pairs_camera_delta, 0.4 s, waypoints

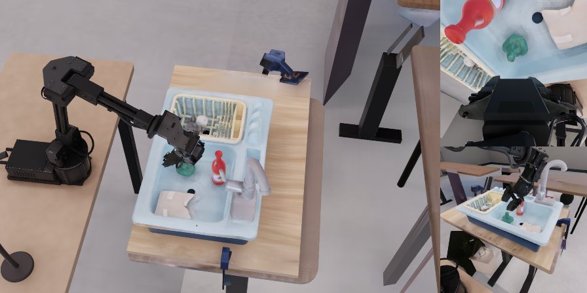R -95 7 1149, -24 7 97, -67 71 -22, 39. Camera 1029, 0 -60 -80

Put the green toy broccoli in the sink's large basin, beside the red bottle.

position x=+1 y=-12 z=-21 rotation rx=-0.7 ry=+1.3 rz=-0.2 grip=-1
